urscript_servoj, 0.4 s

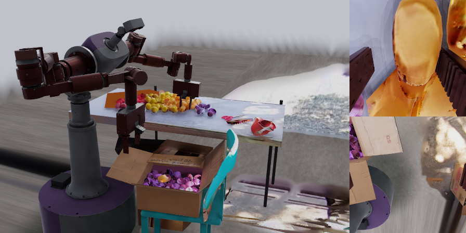R joints 54 30 -4 -110 94 94 51, 381 -410 122, -1 -3 -100, -1 -100 3, 92. L joints -20 36 -22 -122 -81 100 24, 342 386 36, -7 0 -100, -100 -2 7, 51. Camera 1006 -1613 738, -32 88 -34, 94 34 0
servoj([0.9459, 0.5248, -0.0655, -1.9263, 1.6478, 1.6352, 0.8875]) # right
rq_move(0) # right
servoj([-0.3423, 0.6293, -0.3856, -2.1305, -1.4099, 1.7438, 0.4191]) # left
rq_move(114) # left

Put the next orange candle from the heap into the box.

servoj([0.9459, 0.5299, -0.0652, -1.9296, 1.6482, 1.6350, 0.8938]) # right
servoj([-0.2923, 0.6470, -0.4298, -2.1230, -1.3806, 1.7621, 0.4303]) # left
